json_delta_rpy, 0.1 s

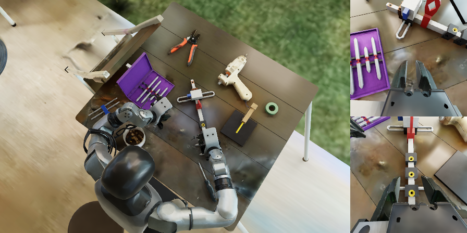R 341 -74 39, 45 54 -71, 76 -65 -2, 44. L 323 112 39, 60 -24 -76, -30 -95 6, 17. Camera 51 -151 1237, 23 19 -96, 61 -79 -1

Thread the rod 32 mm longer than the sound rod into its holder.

{"right": {"position": {"x": -0.4, "y": 0.0, "z": 0.0}}, "left": {"position": {"x": -0.8, "y": 9.1, "z": 0.1}, "rotation": {"roll": 0.9, "pitch": -0.7, "yaw": 1.8}}}
